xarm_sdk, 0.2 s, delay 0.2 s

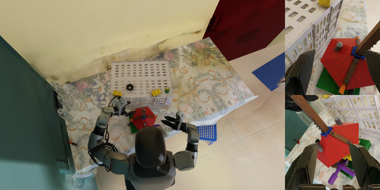R 250 -109 182, 49 84 -22, 62 -52 -59, 40. L 327 86 212, 31 -82 -47, -89 -43 16, 66. Camera -43 47 1163, 43 -3 -90, -6 -100 0
right.set_servo_cartesian([250.0, -109.1, 182.2, -110.4, -50.7, -14.3])
right.set_gripper_position(419)
left.set_servo_cartesian([327.1, 86.1, 211.8, 161.4, -60.0, -47.8])
left.set_gripper_position(685)

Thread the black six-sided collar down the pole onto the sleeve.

right.set_servo_cartesian([250.1, -109.3, 182.2, -110.4, -50.7, -14.3])
right.set_gripper_position(414)
left.set_servo_cartesian([354.5, 86.5, 230.6, 159.4, -62.2, -39.0])
